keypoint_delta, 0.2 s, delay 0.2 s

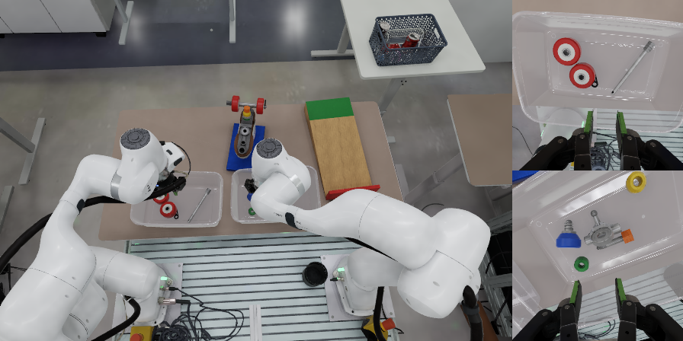R 34 1052 393, -1 100 -3, 95 0 -31, 43. L -283 980 387, 0 100 0, 100 0 5, 30. Camera 1179, 1 90 43, 100 -1 0

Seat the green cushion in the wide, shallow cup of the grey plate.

R478537495506500505491499492 L500500500504500500495500499
